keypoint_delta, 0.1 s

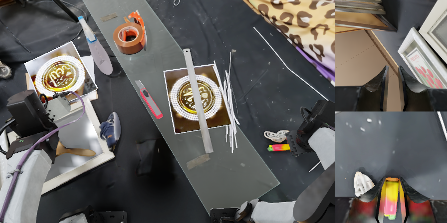R 440 744 162, 47 88 5, 12 0 -99, 21. L -446 595 203, -69 55 47, 32 82 -48, 15. Camera 762, 0 93 37, 100 0 0

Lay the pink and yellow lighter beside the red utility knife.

R499478499500501480495502522 L500500500502503498499496502
